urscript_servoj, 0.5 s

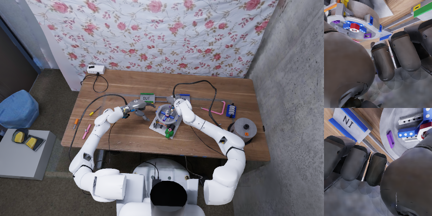R joints -4 -37 -69 -106 -44 -32 52, 596 -31 112, -2 -18 -98, -99 -9 4, 91, tips -73 -113 227, -71 -225 228, -21 -142 134, -1 -145 130, 17 -145 120. L joints 41 46 22 -88 15 -29 -23, 529 114 129, -8 -45 -89, 95 -31 7, 92, tips -90 116 214, -92 227 211, -35 150 115, -15 151 116, 7 157 113. Camera -93 26 1264, 51 0 -86, 5 -100 2
servoj([-0.0742, -0.6436, -1.2069, -1.8542, -0.7638, -0.5659, 0.9052]) # right
rq_move(9) # right
set_thumb([-0.073, -0.113, 0.227]) # right
set_index([-0.071, -0.225, 0.228]) # right
set_middle([-0.021, -0.142, 0.134]) # right
set_ring([-0.001, -0.145, 0.130]) # right
set_little([0.017, -0.145, 0.120]) # right
servoj([0.7213, 0.8050, 0.3918, -1.5439, 0.2648, -0.5000, -0.4074]) # left
rq_move(9) # left
set_thumb([-0.090, 0.116, 0.214]) # left
set_index([-0.092, 0.227, 0.211]) # left
set_middle([-0.035, 0.150, 0.115]) # left
set_ring([-0.015, 0.151, 0.116]) # left
set_little([0.007, 0.157, 0.113]) # left

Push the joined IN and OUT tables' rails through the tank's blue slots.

servoj([-0.0501, -0.6319, -1.1076, -1.5966, -0.5961, -0.3786, 0.7641]) # right
rq_move(3) # right
set_index([-0.071, -0.224, 0.228]) # right
servoj([0.6370, 0.7730, 0.4418, -1.6076, 0.4137, -0.2905, -0.4646]) # left
rq_move(3) # left
